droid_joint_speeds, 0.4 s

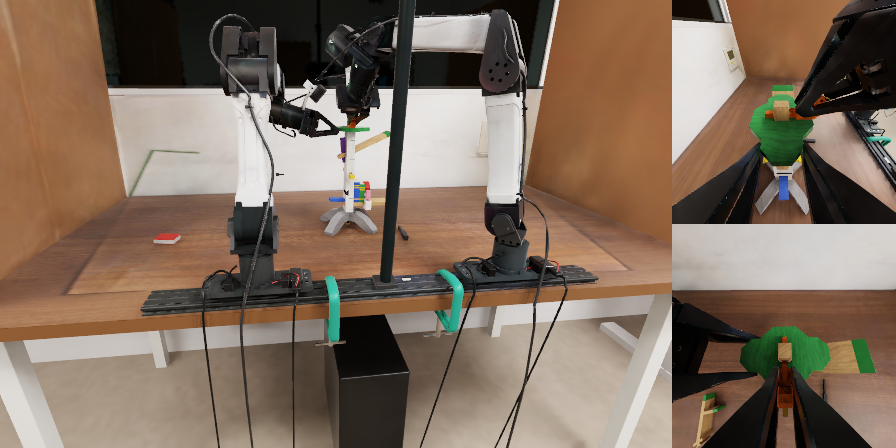R joints 50 100 104 -59 31 38, 348 18 302, 71 4 -71, 4 -100 -2, 13. L joints -4 107 93 -60 72 72, 373 65 276, 3 -96 -29, -100 -4 2, 39. Camera -597 174 378, 93 -11 -36, -12 -99 0

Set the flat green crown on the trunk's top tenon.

[0.04, -0.10, -0.22, 0.23, 0.12, -0.01, 0.91, 0.00, -0.02, -0.02, 0.01, 0.00, -0.02, 0.71]
